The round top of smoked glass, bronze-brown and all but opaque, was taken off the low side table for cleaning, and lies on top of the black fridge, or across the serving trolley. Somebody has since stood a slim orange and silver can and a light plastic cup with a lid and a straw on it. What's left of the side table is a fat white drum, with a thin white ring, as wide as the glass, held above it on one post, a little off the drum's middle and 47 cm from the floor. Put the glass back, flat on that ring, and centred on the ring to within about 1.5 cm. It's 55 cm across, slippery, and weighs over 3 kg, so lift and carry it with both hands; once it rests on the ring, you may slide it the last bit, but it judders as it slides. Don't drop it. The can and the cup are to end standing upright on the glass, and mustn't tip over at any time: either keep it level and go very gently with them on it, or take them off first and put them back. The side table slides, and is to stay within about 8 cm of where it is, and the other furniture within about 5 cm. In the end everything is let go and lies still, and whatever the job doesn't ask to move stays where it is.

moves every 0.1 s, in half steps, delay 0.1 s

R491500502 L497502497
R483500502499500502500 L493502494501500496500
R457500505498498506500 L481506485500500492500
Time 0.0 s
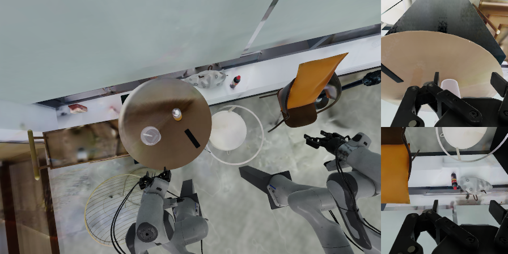C584 R654712264488588547402497479088e671670115 L453718217490590543403501476088e503668077

R432500509499498510500 L469508475502502486500
R395500516498498516500 L455512467501504480500
R369500526499498520500 L444516461500504475500
R346502536498498522500 L432516459500506469500
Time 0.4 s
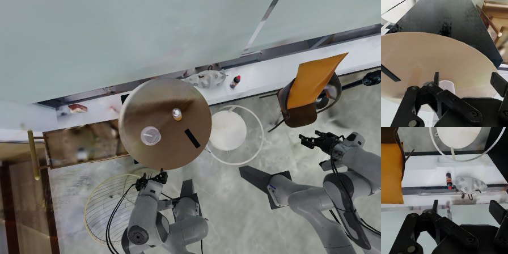C584 R642712265482587546403492477088e673668118 L448720214497589545404509475088e501668077

R334504543496498524500 L425514464499506465500
R327508552495498526493 L415514476498508460493
R323506559493498527493 L410514487498508460493
R323508567492498529491 L407514500496508460491
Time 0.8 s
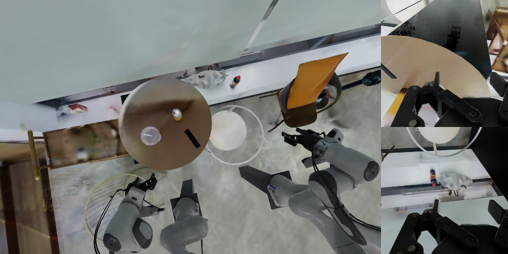C584 R618714269471584545405481475081e676660128 L436723208513587547406526477080e495666078

R324510572492498529500 L408514513496510460500
R325514578492498529492 L405514525495510457492
R324518582492498529500 L401514532495510457495
R324520586492498529492 L398514542495510457491
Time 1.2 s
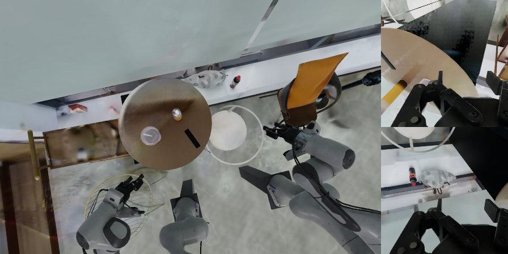C584 R594716277458580542410467473073e673649146 L423726208532582548414546479072e481658088

R323522590492496529495 L395514547495512457500
R328526596494496531492 L395512553495512457492
R331528601496494532500 L401510555496512462500
R381522583498496522500 L418502545494510474500
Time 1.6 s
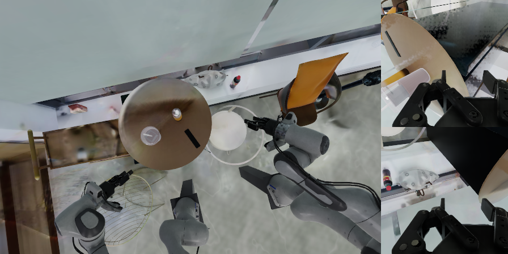C584 R569720286444574538417451473063e665643167 L410730214554570548428567482062e464653105

R382524587499496520500 L428494545495510478500
R421510566502496515500 L445488535496508482500
R402510574503496521500 L439492544499508471500
R384516581503494528494 L438498554503508455494
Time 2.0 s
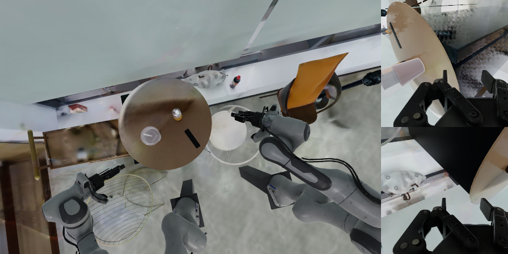C584 R556725294437569535422443473063e654642183 L401732220561566544433573483062e449655120

R362526594502494533494 L435504566503508441494
R361534596501492535495 L445514568505508435495
R368538594499490535500 L451524568504508431500
R389530583502490533500 L465526555505508435500
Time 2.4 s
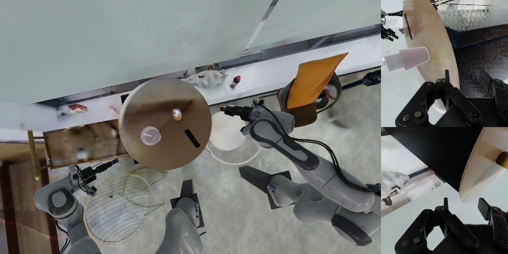C584 R538730303425558532434430473056e642646194 L395733229576549543452587485056e431668124

R411520572502492532500 L474520545503508443500
R436510556503494528500 L484512531501506455500
R452502543502494523500 L491504520499506463500
R465494530504496518500 L495496513498506475500
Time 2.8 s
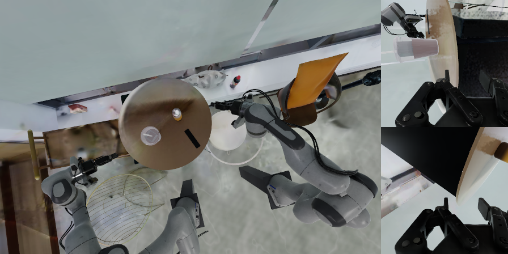C584 R529735309418550529443422473056e632651203 L393737235586530542473596488056e418684127

R474488522504496516500 L496490507499504481500
R481486516503498511500 L495488505499504487500
R486486513504498509500 L495486505500502492500
R489486512502498507500 L493486504500502494500
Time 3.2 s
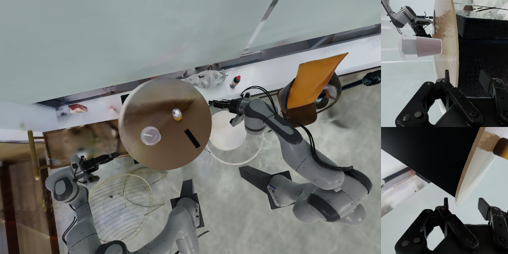C584 R526736311416545529447420472056e630653205 L393738236588523542481597488056e415690128

R489486510503498505500 L495486505
R491488510503498505500 L495488503
R494490509 L497492503
R497496505 L497496503
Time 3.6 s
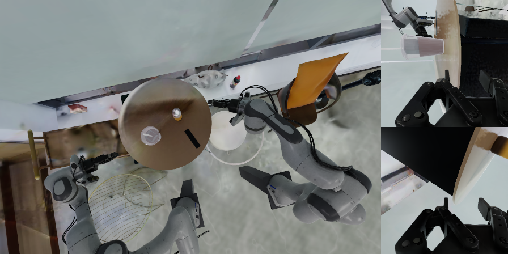C584 R525734312415544529449419471056e630653206 L393736236589522541482598488056e414691128

hold
hold
hold
hold
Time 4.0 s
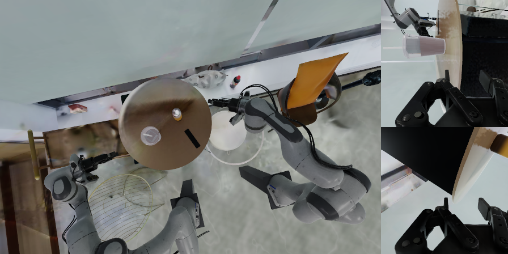C584 R525734313414543529450419471056e630653206 L393736236589520541483598488056e414692129

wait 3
R491506504 L514504504
R480514507 L527508509
R465522514 L545514518
R454532519 L560518524
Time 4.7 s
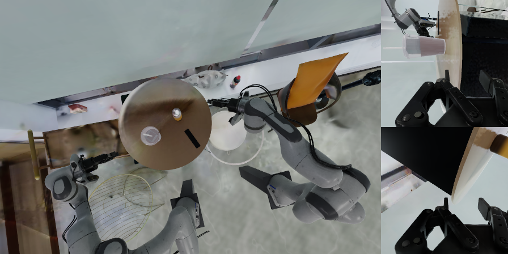C584 R523735313414543528450418471056e629655207 L394737237590519540484598488056e414692129

R451534522 L563518529
R450534524 L564518525
R457526522 L552514516500496506500
R466520520 L544512507500496506500
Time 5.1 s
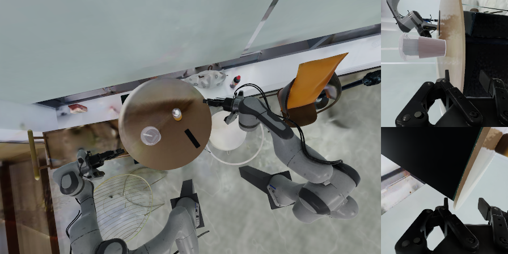C584 R517739315414542527451418471056e625658210 L402739242590518539486598488056e414691129

R478512515502502499480 L529508501500496508466
R487506511502502499480 L519508497500496508466
R494502507503502497484 L513506497502496509469
R497500503501502496494 L509506496502496509479
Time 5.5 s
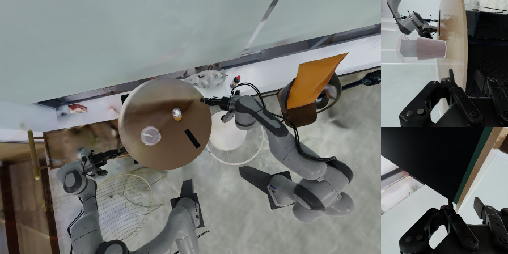C584 R514740316413542527451418470036e622660212 L405739242590518539486598487033e415690128

L509506496502496509489
L509506498502496507500
L511506497500498506500
R500504500 L509504496
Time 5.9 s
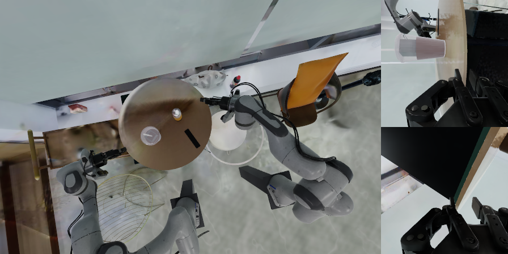C584 R514740316413542527451418470036e622660212 L405739242589520540484598488022e415688127

R500504500 L507502498
L504502501
R501502502
R503502503
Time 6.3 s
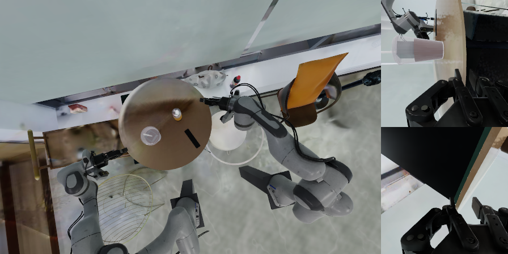C584 R514740316414543528450419470036e622660212 L406740242589522540482598487022e416687126

R501502502498502499464 L498500501502500499478
R500500500498502501464 L498498501502500499478
R498500499499500502468 L498498501501500498481
R497496497499500502478 L498500501501500498491
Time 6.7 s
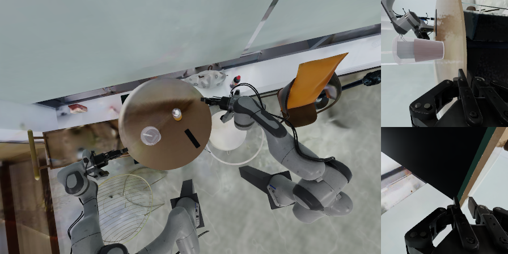C584 R514741317415544529449419471021e622661212 L406740242589521540482598488009e416687126

R495494497499498502480 L498500501501500498491
R495494497499498502480 L498500501501500498491
R495494497499498502480
R495494497
R495494497
R495494497
R495494497
R495490497 L498498501
R495488497 L498494501
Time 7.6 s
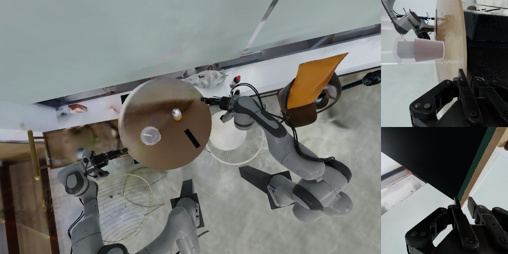C584 R514741317415544529449419471021e622661212 L406740242589521541483598488009e416687126

R497476495501498502490 L498484499
R497466497 L498472499501500502491
R497452497505498503490 L498458499
R497438497507498506490 L498444499503500505491
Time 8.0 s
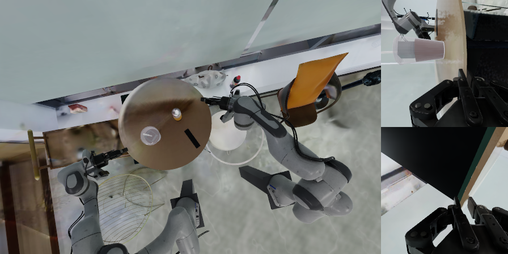C584 R514741317415544528449419471021e621661212 L406740242589520541483598488009e416687126

R497424497507498506490 L500430500
R499410498507498506490 L500416500
R500394500509500506490 L504402501
R501380502509500506490 L505390503
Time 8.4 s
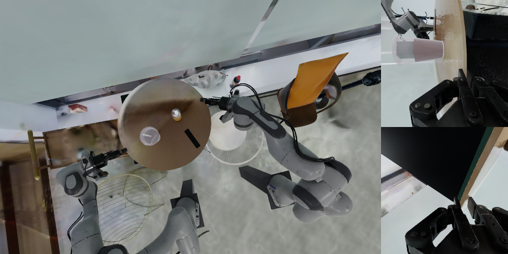C584 R514741316415545527448419472021e622660212 L405739241588522541481597488009e416687125

R503368505511500507490 L507380504
R503358505513500507490 L509376504
R503356505512502509490 L510376503
R503360505512502509490 L510378503
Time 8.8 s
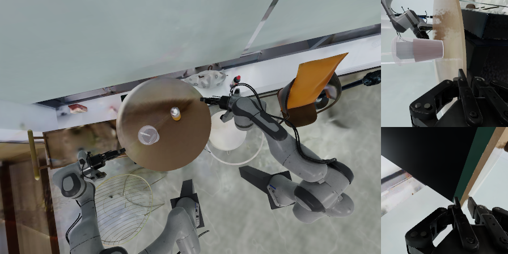C584 R513736316415546526448419473021e623659211 L404733242588523542480597488009e417686124

R503370503512502509490 L510388501
R503380505512502509490 L510398501505502497491
R505390505512502509490 L512408501505502495491
R505396505512502509490 L512414501503502495491
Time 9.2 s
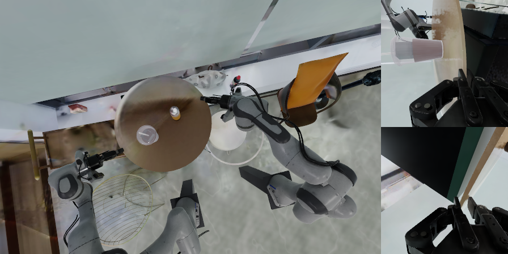C584 R513732316415546527448419472021e624658210 L404729242588524542479597488009e418684124

R505400505512502509490 L512416503503502495491
R505400505512502509490 L512416503503502495491
R505400505512502509490 L512416503503502495491
R505400505512502509490 L512422501505504495491
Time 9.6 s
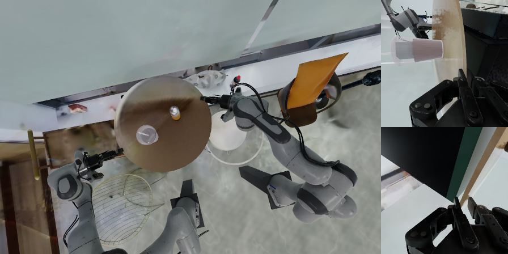C584 R513731316415546527448419472021e624658209 L404727242588524542480597488009e418684124

R505408505510500509490 L512438501505504497491
R503430503509500506490 L511464499
R500458500505500505490 L507492498
R497488497 L503512497
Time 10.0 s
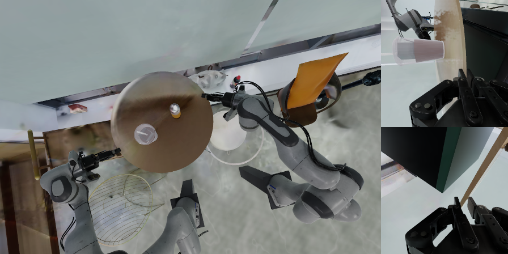C584 R514718317414541530451419468020e627655207 L406716242589522541480598490009e420680124

R495508495 L499522498
R495516495 L498522499
R495514497 L498518501
R494508498 L499512504
